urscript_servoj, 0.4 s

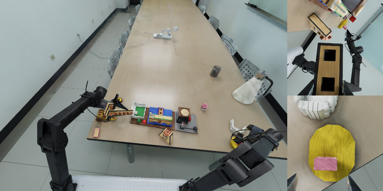R joints -62 103 77 -35 -13 -22, 241 -670 90, 40 -30 -87, -60 -80 0, 57. L joints -15 114 98 -53 66 -57, 370 40 196, -11 -92 -37, 55 -37 75, 31. Camera -64 -69 820, 67 0 -74, 2 -100 2
servoj([-1.0753, 1.7958, 1.3422, -0.6158, -0.2208, -0.3800]) # right
rq_move(90) # right
servoj([-0.2675, 1.9824, 1.7033, -0.9286, 1.1547, -0.9941]) # left
rq_move(164) # left

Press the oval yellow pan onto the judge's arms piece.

servoj([-1.0674, 1.8314, 1.3361, -0.5688, -0.2179, -0.3750]) # right
rq_move(89) # right
rq_move(255) # left
